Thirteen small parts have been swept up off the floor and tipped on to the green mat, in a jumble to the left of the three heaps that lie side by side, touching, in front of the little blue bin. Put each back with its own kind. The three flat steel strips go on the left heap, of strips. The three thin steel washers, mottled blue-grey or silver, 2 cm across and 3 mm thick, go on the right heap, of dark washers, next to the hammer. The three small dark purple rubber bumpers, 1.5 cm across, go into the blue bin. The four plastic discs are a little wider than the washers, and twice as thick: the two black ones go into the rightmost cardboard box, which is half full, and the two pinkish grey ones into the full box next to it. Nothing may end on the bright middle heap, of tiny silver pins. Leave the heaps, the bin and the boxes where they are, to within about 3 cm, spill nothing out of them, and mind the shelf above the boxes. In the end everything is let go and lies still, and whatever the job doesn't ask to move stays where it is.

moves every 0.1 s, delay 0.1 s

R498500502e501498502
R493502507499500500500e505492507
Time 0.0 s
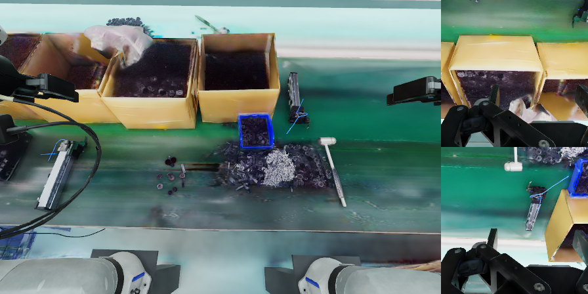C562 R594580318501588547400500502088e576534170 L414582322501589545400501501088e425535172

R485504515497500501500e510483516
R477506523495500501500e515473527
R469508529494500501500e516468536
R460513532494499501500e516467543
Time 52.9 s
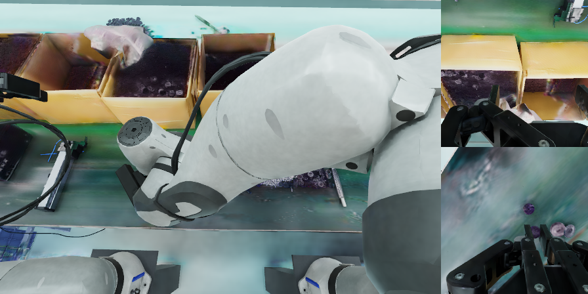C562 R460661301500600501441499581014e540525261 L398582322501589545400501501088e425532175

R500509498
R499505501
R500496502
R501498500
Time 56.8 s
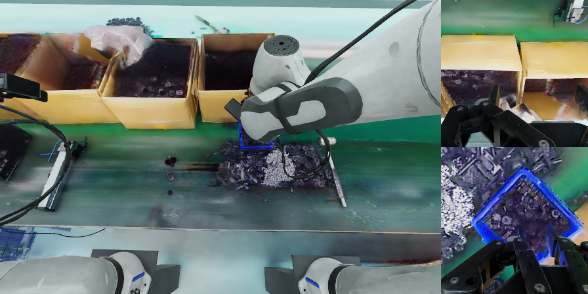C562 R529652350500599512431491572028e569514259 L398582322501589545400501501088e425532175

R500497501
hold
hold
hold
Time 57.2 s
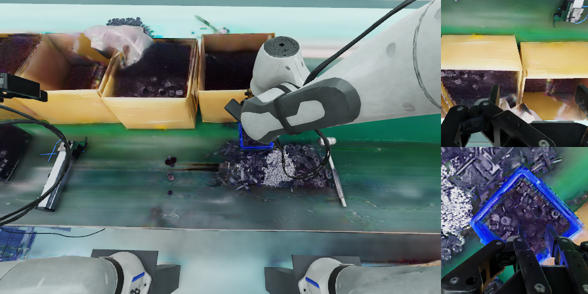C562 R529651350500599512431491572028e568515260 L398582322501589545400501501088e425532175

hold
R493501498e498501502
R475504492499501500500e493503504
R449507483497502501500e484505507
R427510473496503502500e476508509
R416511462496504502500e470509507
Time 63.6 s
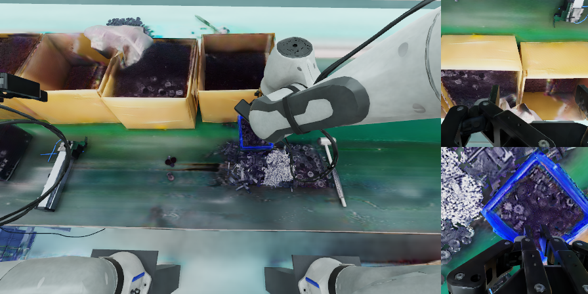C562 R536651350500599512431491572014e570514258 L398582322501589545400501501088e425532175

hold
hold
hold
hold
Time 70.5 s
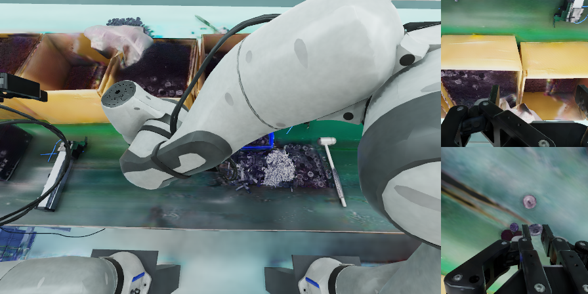C562 R453658315500600500412500452019e545530273 L398582322501589545400501501088e425532175

hold
hold
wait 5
R509500505500502500490e503498499
R534499520500508499490e513491497
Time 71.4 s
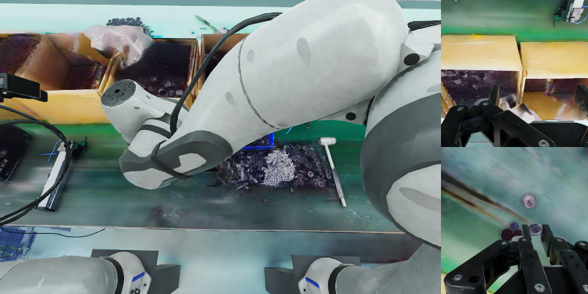C562 R454657315500600499412500453019e547528272 L398582322501589545400501501088e425532175

R571498539501517498490e527482492
R605496549501524497490e538475485
R630495544501530498490e543471475
R645494531501534499490e543471465
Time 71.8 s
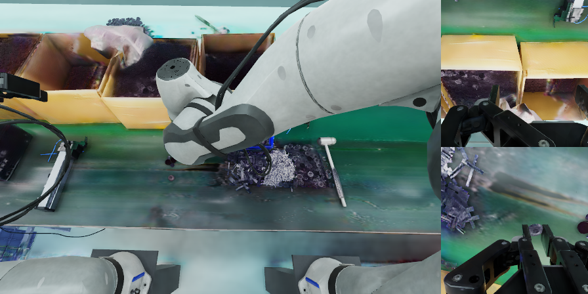C562 R495656334505600499401504486019e559520266 L398582322501589545400501501088e425532175

R653494513501538500490e540473456
R650494492501539501490e533478450
R635495474502538502490e524483447
R613497461503536502490e514488448
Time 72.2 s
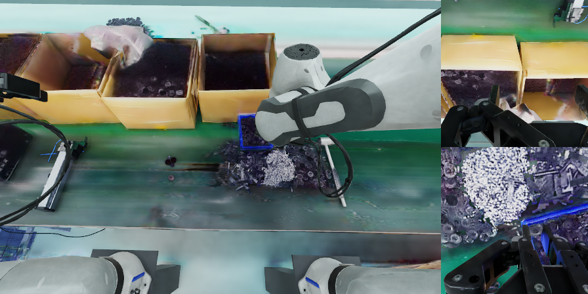C562 R558653333503600497410504544019e573511249 L398582322501589545400501501088e425532175

R586500457503531502490e507493455
R558501464502523502490e501496467
R531501479502513501490e500499481
R509500494501504501490e500500494
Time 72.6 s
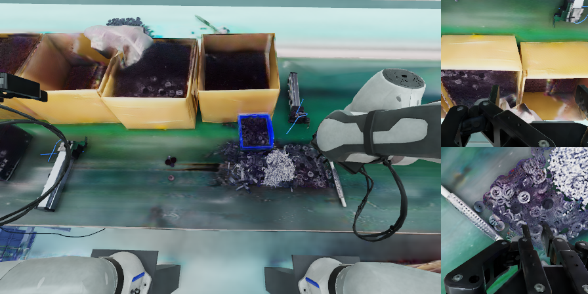C562 R586653318500600500431500573019e575508234 L398582322501589545400501501088e425532175

hold
R498500502
hold
hold
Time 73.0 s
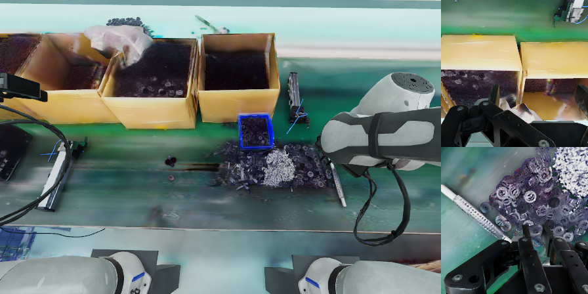C562 R585653318500600500431500573019e576509236 L398582322501589545400501501088e425532175

R500515501
R500530501
R501530501
R501528502
R501527501
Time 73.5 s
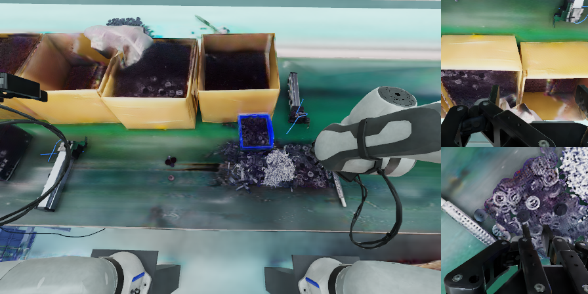C562 R585664318499600500431500573019e579510247 L398582322501589545400501501088e425532175

R500527501
R501514502501500499515
R501498502500500499515
R500495499500500500515
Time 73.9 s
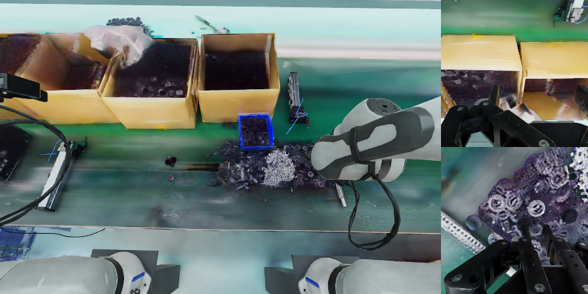C562 R585671318500600500431500573025e581512255 L398582322501589545400501501088e425532175

R500499499500500500508
R499478500
R499455500
R499439498
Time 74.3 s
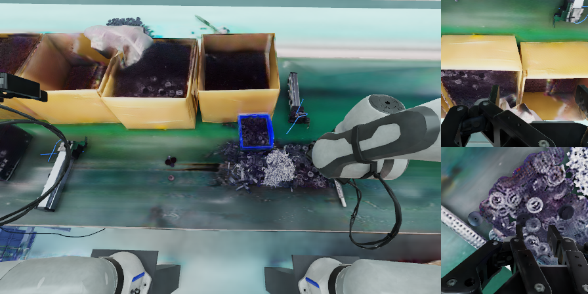C562 R586663319500600501431500573034e579511246 L398582322501589545400501501088e425532175

R499443496
R499472498
R500492500
R499505500
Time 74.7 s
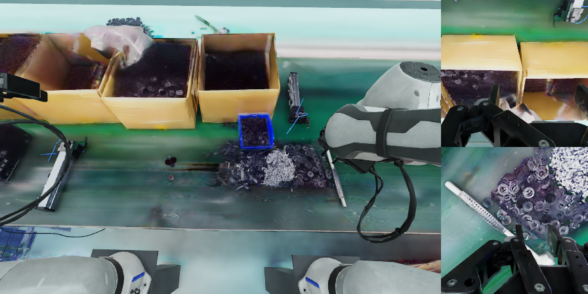C562 R585648317500600500431500573034e574508227 L398582322501589545400501501088e425532175

R500502501
hold
hold
hold
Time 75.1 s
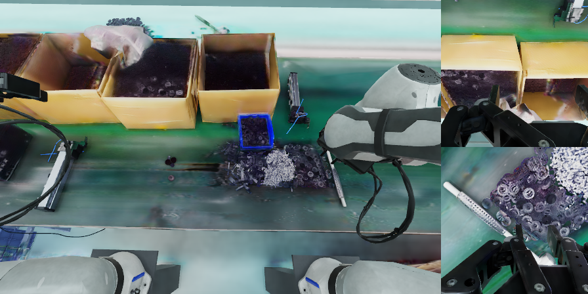C562 R585649318500600500431500573034e574508228 L398582322501589545400501501088e425532175

hold
R493500505500497500500e501500504
R472500518499488499500e502500517
R441502535498477498500e502501536
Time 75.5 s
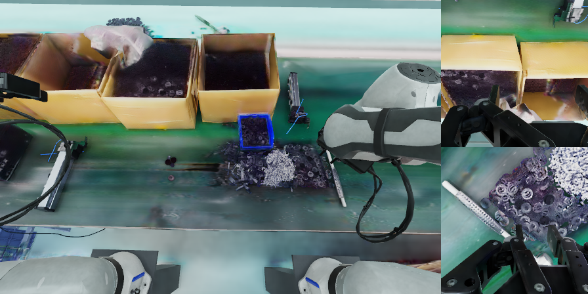C562 R577648322501600500422501562034e573509235 L398582322501589545400501501088e425532175

R407506544498469497500e497505554
R379511540498463497500e488510563
R355516524499459498500e475517564
R340520502499458500500e463524560
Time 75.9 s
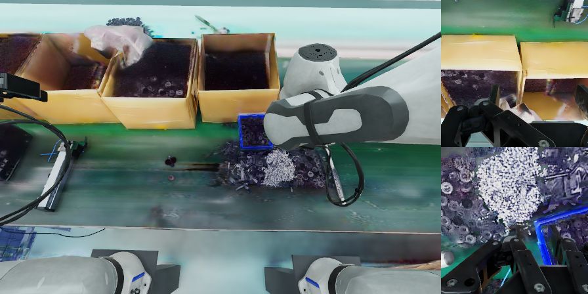C562 R532652334504600500401504516034e567513251 L398582322501589545400501501088e425532175

R338523478499460501500e452530551
R352523458499464501500e448533538
R377521450499471502500e452532526
R408518452500478502500e460527515
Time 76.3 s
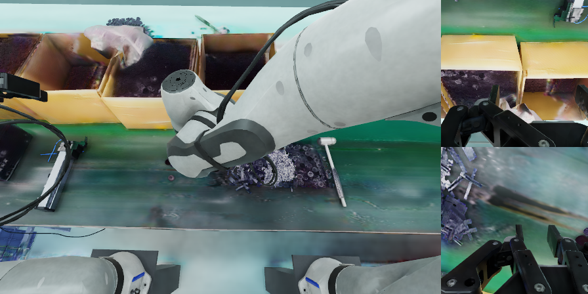C562 R469661317501600500408501462034e551523267 L398582322501589545400501501088e425532175

R448511470500488501500e476517507
R483504491500496500500e492507503
R500500503
R502500503
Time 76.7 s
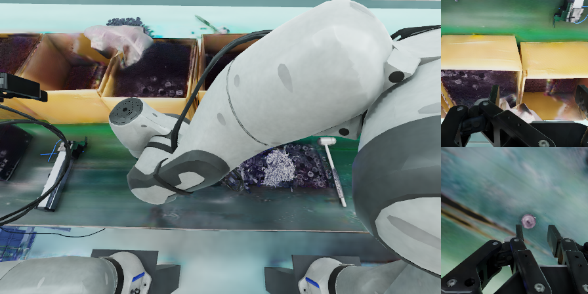C562 R456663310500600500412500452034e542529270 L398582322501589545400501501088e425532175

hold
hold
hold
hold
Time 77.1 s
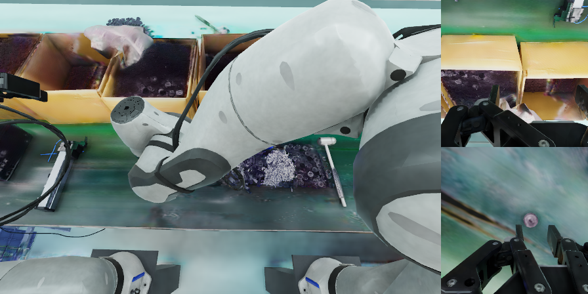C562 R456663310500600499412500452034e542530271 L398582322501589545400501501088e425532175

R499516500
R499530500
R498530501
R498516503
R499504502
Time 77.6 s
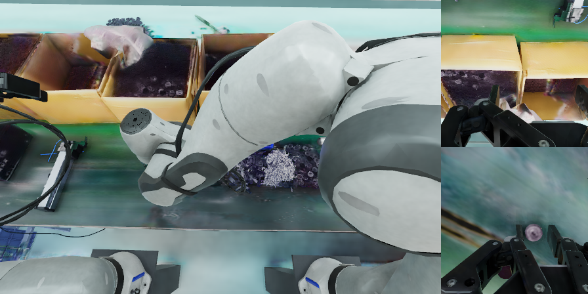C562 R456673310500600499412499452034e539533274 L398582322501589545400501501088e425532175

R500505500
R499507500
R499504502501500500467
R499502501501500500467
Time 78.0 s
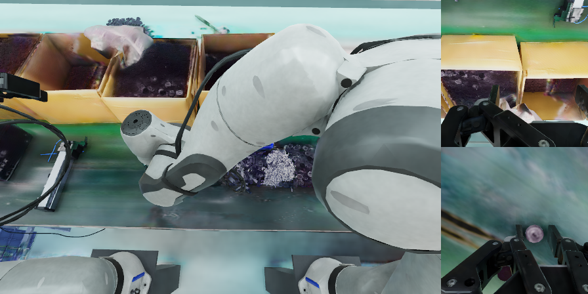C562 R456674310500600499412500452031e539534274 L398582322501589545400501501088e425532175

R499501501500500500469
R499501500500500500478
R500501501500500500480
R499501500500500500480
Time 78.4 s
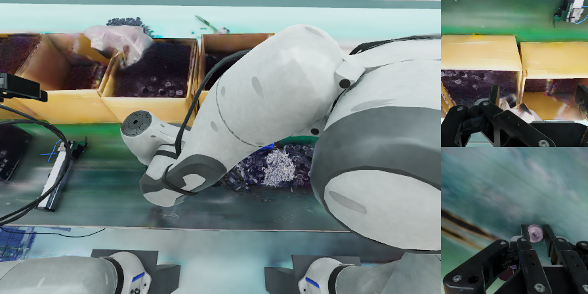C562 R456675310500600500412500452021e540533273 L398582322501589545400501501088e425532175

R499501500500500500480
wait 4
R500478500
R500456500
R502461499
R504485498
R502508498
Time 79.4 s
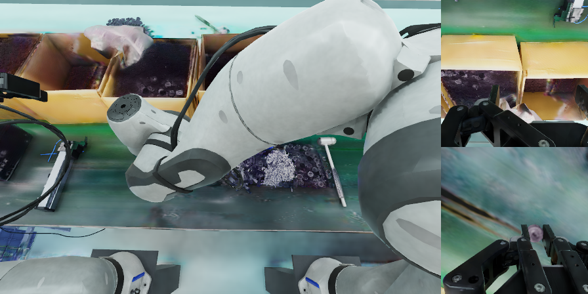C562 R455663310501600500412500452021e543528270 L398582322501589545400501501088e425532175

R501503502
R501495501
R501496499
hold
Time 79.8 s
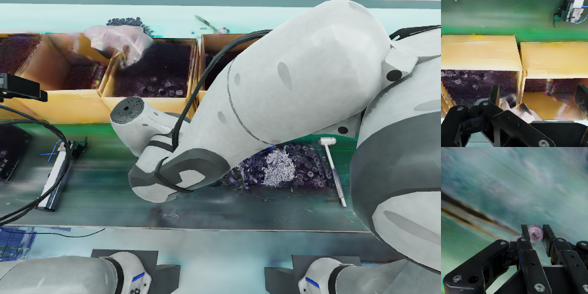C562 R455664310500600500412500452021e542529270 L398582322501589545400501501088e425532175

hold
hold
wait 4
R496485518505504502490
R492469536510508503490
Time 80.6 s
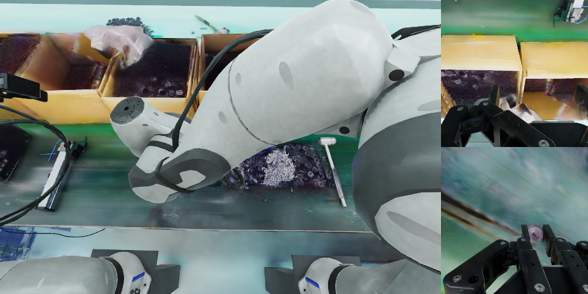C562 R455662312499600502411500454021e543528269 L398582322501589545400501501088e425532175

R491460546512508503490
R491464541511508503490
R490466542512508503490
R491465544512508503490
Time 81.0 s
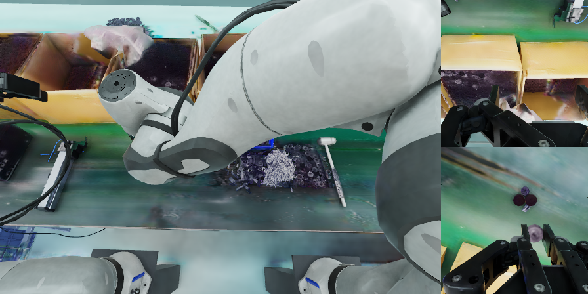C562 R451646331494598520406502466021e544525267 L398582322501589545400501501088e425532175

R490463542512509503490
R491465542511509503490
R490465543512508503490
R489465544511508503490
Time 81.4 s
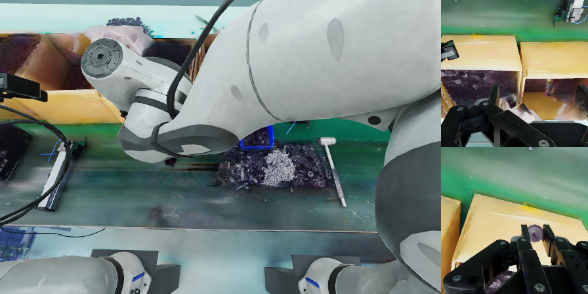C562 R447630349493593537402501478021e544526266 L398582322501589545400501501088e425532175

R490476540509507503490
R491486535506505502490
R493501531503502500490
R492508531
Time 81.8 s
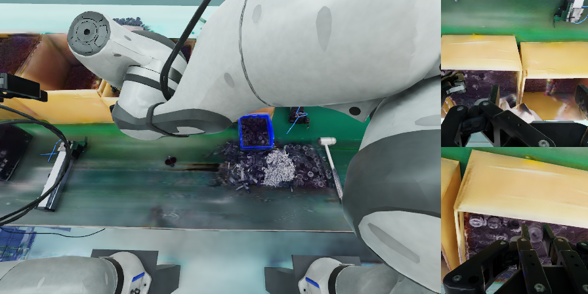C562 R444623364493588546401499485021e541529269 L398582322501589545400501501088e425532175

R495515531
R497515531
R499516529
R498517527
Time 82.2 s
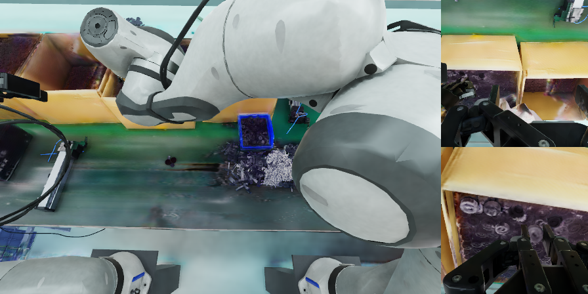C562 R444629377493588546401500486021e537537276 L398582322501589545400501501088e425532175

R498511516500500500514
R498502506500500500513
R498496498500500500513
R500498498499500500507
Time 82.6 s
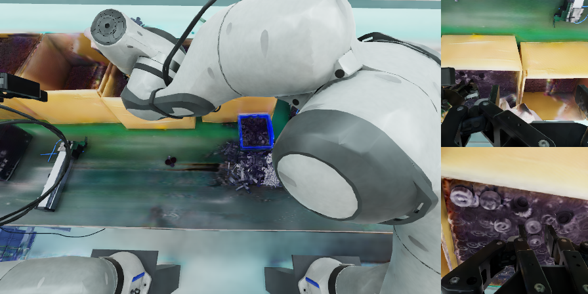C562 R443631381493588547401500486034e536540278 L398582322501589545400501501088e425532175

R500492483
R499482468
R499478461
R502485467
